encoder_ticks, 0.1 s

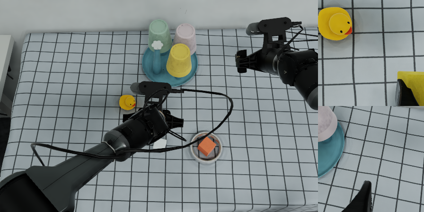R joints 7 97 -72 0 29 2, 457 -249 183, 64 6 -77, 9 -100 -1, 82. L joints -48 105 -73 24 42 -54, 331 18 105, 42 -8 -90, -16 -99 2, 28. Camera 34 29 845, 41 -3 -91, -7 -100 0
2129,3152,1234,2043,2373,2072,82,1503,3243,1212,2319,2529,1429,28

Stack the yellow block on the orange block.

2129,3152,1234,2043,2373,2072,83,1444,3274,1165,2336,2568,1392,24
